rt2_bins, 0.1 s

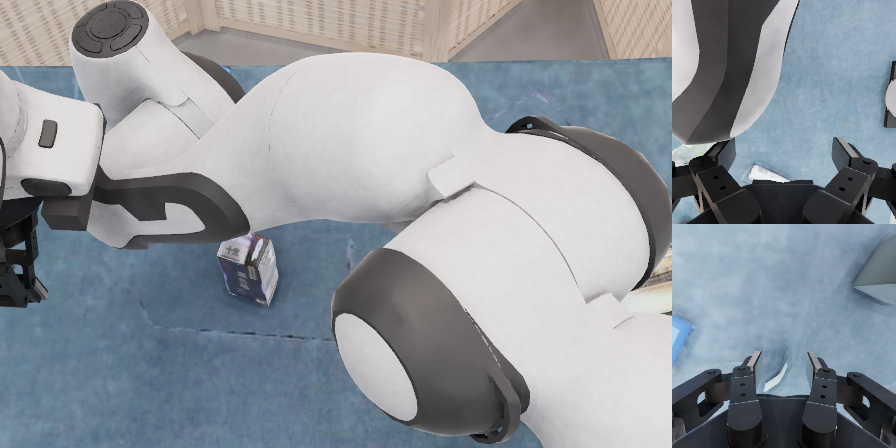R 502 200 50, 0 0 -100, -99 -15 0, 40. L 331 249 303, 0 0 -100, -100 2 0, 85. Camera 26 -11 1013, 42 1 -91, 3 -100 0

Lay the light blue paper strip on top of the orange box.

0 128 128 128 128 128 128 135 128 128 128 128 128 128 0
